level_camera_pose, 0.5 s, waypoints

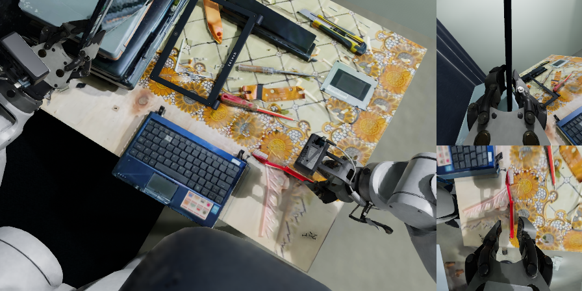R 194 778 153, -50 83 25, 53 6 85, 33. L -197 545 349, 79 -23 57, 61 45 -65, 11. Camera 843, 0 96 27, 100 0 0
R548695288450583525553506585033 L451636337579477557561545435011

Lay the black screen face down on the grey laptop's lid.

R550699288454585527551500586033 L440635346566489574538591481000
